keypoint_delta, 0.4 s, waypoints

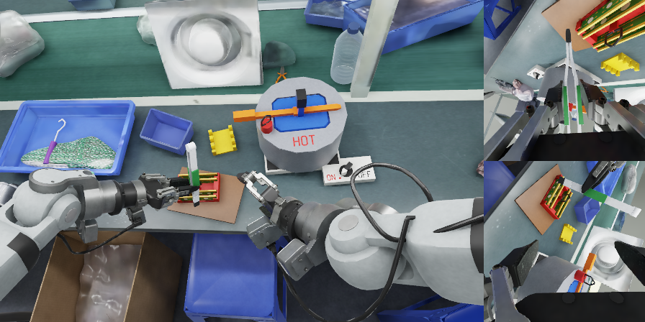R -63 641 252, -54 61 57, -42 -79 45, 94. L -201 698 297, 68 63 37, -64 27 72, 20. Camera 850, -11 89 45, 99 12 0

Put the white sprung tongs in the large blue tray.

R501501501502503497498496501 L495496525529496454494511476
